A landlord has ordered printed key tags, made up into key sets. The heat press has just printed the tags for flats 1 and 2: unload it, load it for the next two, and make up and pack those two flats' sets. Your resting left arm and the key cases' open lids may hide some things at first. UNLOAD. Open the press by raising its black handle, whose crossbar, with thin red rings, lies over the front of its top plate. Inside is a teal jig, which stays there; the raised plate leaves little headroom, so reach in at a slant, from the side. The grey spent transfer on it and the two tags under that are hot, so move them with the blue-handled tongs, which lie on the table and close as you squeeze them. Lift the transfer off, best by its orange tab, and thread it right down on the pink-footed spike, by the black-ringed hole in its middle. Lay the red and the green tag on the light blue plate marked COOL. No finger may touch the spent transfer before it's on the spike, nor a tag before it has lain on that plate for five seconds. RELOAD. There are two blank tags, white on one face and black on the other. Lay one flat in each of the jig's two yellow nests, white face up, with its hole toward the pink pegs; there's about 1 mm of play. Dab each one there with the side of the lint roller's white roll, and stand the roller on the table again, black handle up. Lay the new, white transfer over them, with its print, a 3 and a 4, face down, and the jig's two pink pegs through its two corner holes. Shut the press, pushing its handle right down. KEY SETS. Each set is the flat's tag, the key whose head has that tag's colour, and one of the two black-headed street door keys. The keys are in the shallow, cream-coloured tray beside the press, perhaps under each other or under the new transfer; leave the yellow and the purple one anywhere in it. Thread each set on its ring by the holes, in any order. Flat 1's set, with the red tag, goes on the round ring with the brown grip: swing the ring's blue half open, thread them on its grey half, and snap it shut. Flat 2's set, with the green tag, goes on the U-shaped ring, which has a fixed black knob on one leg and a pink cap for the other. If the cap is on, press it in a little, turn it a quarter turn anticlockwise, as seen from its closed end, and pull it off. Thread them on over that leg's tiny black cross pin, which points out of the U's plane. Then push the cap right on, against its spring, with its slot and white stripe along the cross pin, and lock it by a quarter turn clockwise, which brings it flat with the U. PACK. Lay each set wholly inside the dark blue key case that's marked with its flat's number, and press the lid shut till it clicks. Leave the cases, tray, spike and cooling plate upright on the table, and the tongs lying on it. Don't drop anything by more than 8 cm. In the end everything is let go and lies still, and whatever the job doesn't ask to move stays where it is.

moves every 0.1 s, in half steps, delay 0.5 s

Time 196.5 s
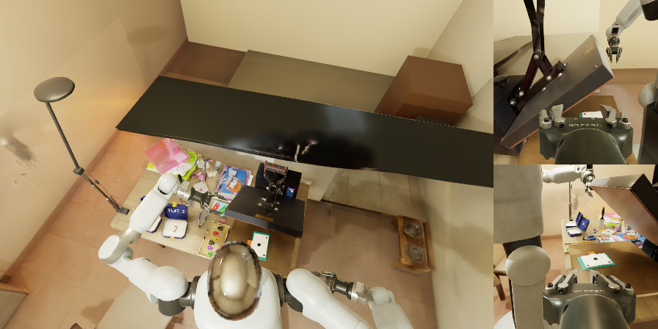C556 R572797300419543539543500590023e608696221 L478777374590538479476505403071e367758312

Re483536471 L519444517502502494500
Re476550461 L525430521502504494500e516474535
R500496506 L515458515e505472522
R498500498 L519464513502500498500
Re483534477 L529452513500500496500
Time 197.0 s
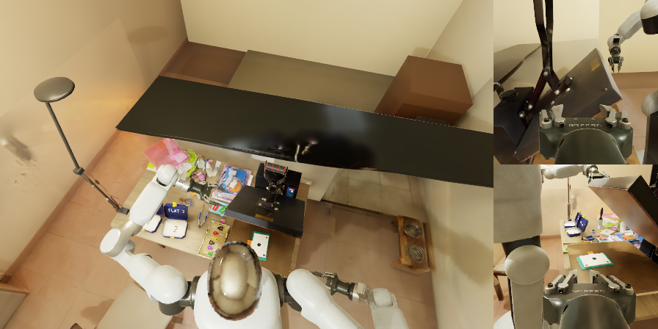C556 R573797301419543540544500590023e605701215 L479766379591535479475507403071e369755318

Re481540473 L535434514502502494500
R498498504 L521458511
L522460509502502496500
L531448511500502494500e515472527
L538436510502504492500e519466531
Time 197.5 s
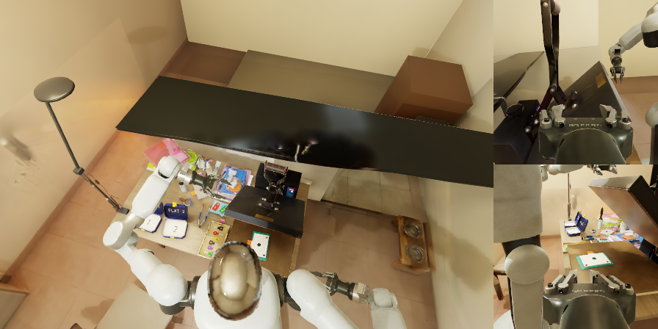C556 R573797300419543539543500590023e603705211 L484752383592531477473509404071e372750325

Re489522486 L521466511
Re489520486 L524466509
L533450513500502496500
L540436510502504492500
L522462509
